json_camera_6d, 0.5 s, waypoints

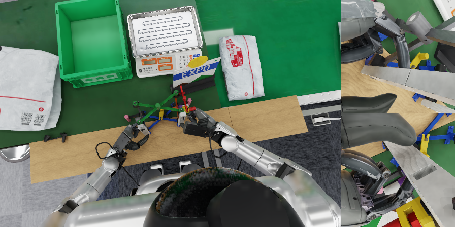R 43 26 865, -84 29 45, -15 -93 33, 25, tips 66 138 105, 67 144 131, 26 100 80, 23 99 84, 8 124 87. L -104 79 909, 96 -18 19, 24 92 -32, 25, tips 40 -133 112, 23 -137 146, -11 -109 87, -17 -111 85, -26 -133 88. Camera 1008, 0 -22 -98
{"right": {"position": [0.043, 0.026, 0.865], "rotation": [-0.519, -0.208, -0.829, -0.147, -0.934, 0.327], "gripper": 0.025, "thumb": [0.066, 0.138, 0.105], "index": [0.067, 0.144, 0.131], "middle": [0.026, 0.100, 0.080], "ring": [0.023, 0.099, 0.084], "little": [0.008, 0.124, 0.087]}, "left": {"position": [-0.104, 0.079, 0.909], "rotation": [0.113, -0.352, -0.929, 0.237, 0.918, -0.319], "gripper": 0.025, "thumb": [0.040, -0.133, 0.112], "index": [0.023, -0.137, 0.146], "middle": [-0.011, -0.109, 0.087], "ring": [-0.017, -0.111, 0.085], "little": [-0.026, -0.133, 0.088]}}

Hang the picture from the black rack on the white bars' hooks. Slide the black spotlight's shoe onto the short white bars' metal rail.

{"right": {"position": [0.066, 0.016, 0.855], "rotation": [-0.521, -0.209, -0.827, -0.139, -0.936, 0.324], "gripper": 0.030, "thumb": [0.066, 0.138, 0.105], "index": [0.067, 0.143, 0.131], "middle": [0.026, 0.100, 0.080], "ring": [0.023, 0.099, 0.084], "little": [0.008, 0.124, 0.087]}, "left": {"position": [-0.139, 0.084, 0.902], "rotation": [0.116, -0.347, -0.931, 0.242, 0.919, -0.312], "gripper": 0.029, "thumb": [0.040, -0.133, 0.111], "index": [0.022, -0.136, 0.145], "middle": [-0.011, -0.109, 0.087], "ring": [-0.017, -0.111, 0.085], "little": [-0.026, -0.133, 0.088]}}
